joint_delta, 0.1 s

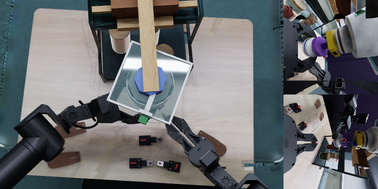R joints 16 -35 44 -92 -12 -21 -2, 313 -28 92, 69 67 -29, 70 -71 1, 8. L joints -3 49 -38 -102 17 -9 -25, 378 37 185, 41 -85 -32, -91 -36 -22, 84. Camera 167 53 1206, 20 1 -98, 6 -100 0

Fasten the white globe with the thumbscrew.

R500500500500500500500492 L500487502521538486477486
